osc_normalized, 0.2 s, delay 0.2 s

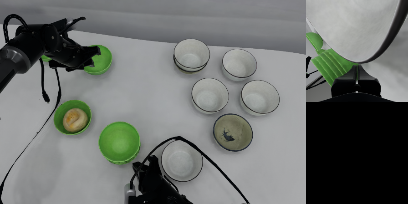R 274 46 46, 56 60 -57, -70 -2 -71, 0. L 545 236 117, 33 -15 -93, -28 93 -25, 27. Camera 163 -7 751, 40 4 -91, 11 -99 0

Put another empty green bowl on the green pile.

[0.000, 0.000, 0.000, 0.002, 0.003, -0.003, 1.00, 0.051, 0.070, -0.029, -0.007, -0.005, 0.042, 0.43]
